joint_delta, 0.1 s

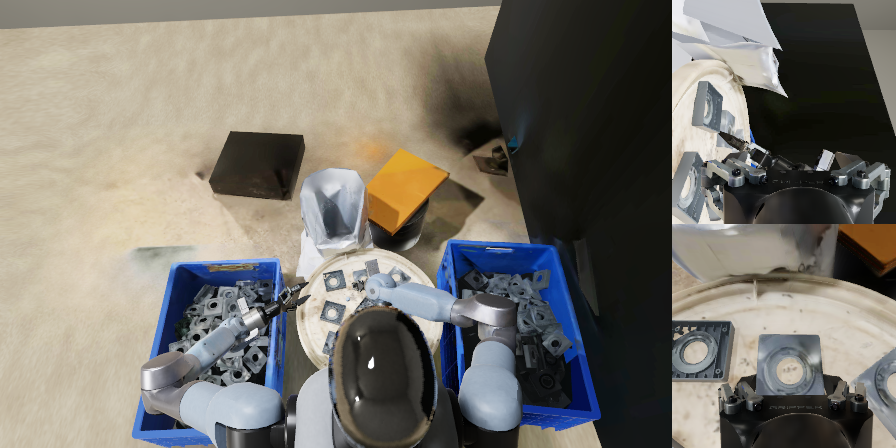R joints -9 66 -59 73 98 -20 43, 572 -50 10, 49 10 -87, 20 -98 -1, 75. L joints 27 -40 51 -62 -126 26 57, 487 152 153, 50 -87 0, -1 0 100, 102. Camera -100 46 1399, 57 0 -82, -3 -100 -3

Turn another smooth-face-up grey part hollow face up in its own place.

R504497501509504495509459 L500500500500500500500501
